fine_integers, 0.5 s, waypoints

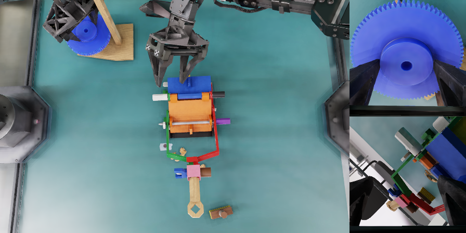R 88 34 117, -71 30 -63, 29 -70 -66, 70. L 244 262 80, 2 0 -100, 74 -67 1, 55. Camera -156 -7 792, 22 4 -97, 0 -100 -5
8806,3363,11699,-23123,-7394,8748,6982,24415,26207,8024,28679,12676,329,5523

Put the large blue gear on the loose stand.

8835,3344,11687,-23147,-7420,8784,7034,24084,26543,7792,28777,12686,275,1402
